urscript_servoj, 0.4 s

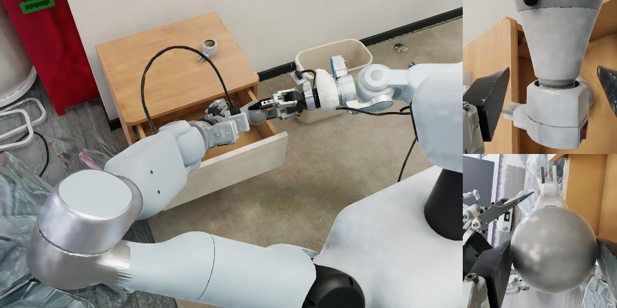R joints 6 33 -56 110 146 -15 1, 492 42 532, 36 89 -27, 14 -34 -93, 58. L joints 104 40 -50 -117 -44 -7 4, 508 91 522, 50 -65 -58, -72 6 -69, 64. Camera -124 414 1393, 51 -25 -82, -44 -90 1
servoj([0.1105, 0.5721, -0.9823, 1.9186, 2.5520, -0.2611, 0.0153]) # right
rq_move(109) # right
servoj([1.8077, 0.6916, -0.8808, -2.0390, -0.7609, -0.1137, 0.0627]) # left
rq_move(94) # left

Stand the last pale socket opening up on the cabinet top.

servoj([0.1565, 0.5691, -0.9748, 2.0309, 2.6116, -0.1162, 0.2192]) # right
rq_move(212) # right
servoj([1.8084, 0.7679, -0.9045, -2.1070, -0.8293, 0.0988, -0.0312]) # left
rq_move(93) # left
